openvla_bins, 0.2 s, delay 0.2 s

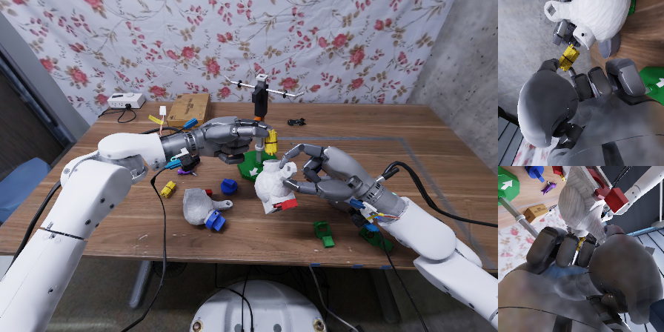R 70 16 415, -98 20 2, 17 90 -41, 21, tips -38 -146 234, -38 -176 234, -13 -138 139, 5 -143 129, 24 -148 124. L 39 -66 450, 90 22 -37, 41 -13 91, 22, tips -54 152 223, -54 184 224, -25 148 130, -6 152 122, 12 163 111. Camera 538, -1 -69 -73

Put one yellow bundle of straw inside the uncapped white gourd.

128 128 128 128 128 128 0 128 128 128 128 128 128 128 128 128 128 128 128 128 128 128 128 130 128 129 129 128 0 128 128 128 128 128 128 128 128 128 128 128 128 128 128 128
